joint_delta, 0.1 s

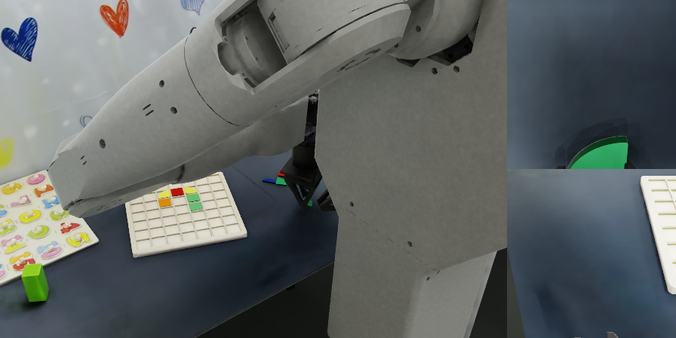R joints 41 -39 26 129 -1 -4 23, 190 -5 118, 38 86 -33, 91 -41 -1, 10. L joints 45 27 -93 -108 -43 20 81, 306 -69 28, -1 -1 -100, -40 92 -1, 24. Camera -370 612 779, 63 -51 -58, -63 -78 0

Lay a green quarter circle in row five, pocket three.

L539500471493504365495496
